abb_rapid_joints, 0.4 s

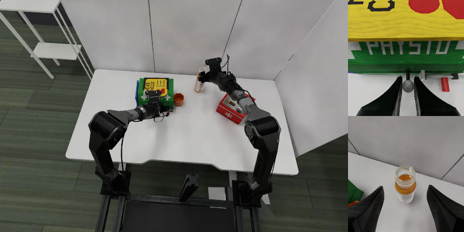R joints 22 119 -97 -3 22 4, 546 -90 201, 73 29 -62, 36 -93 -1, 63. L joints -31 103 -55 52 26 -79, 382 165 80, 55 5 -84, 9 -100 0, 16. Camera -136 40 961, 48 2 -88, 8 -100 2
T_ROB_R: MoveAbsJ [21.6,119.1,-96.8,-2.7,22.2,3.5], vmax, fine, tool0;
T_ROB_R: g_MoveTo 63.1;
T_ROB_L: MoveAbsJ [-30.9,103.1,-55.0,52.1,26.1,-79.3], vmax, fine, tool0;
T_ROB_L: g_MoveTo 15.8;

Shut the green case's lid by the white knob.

T_ROB_R: g_MoveTo 63.0;
T_ROB_L: MoveAbsJ [-30.7,105.6,-53.8,55.9,23.8,-83.8], vmax, fine, tool0;
T_ROB_L: g_MoveTo 11.2;
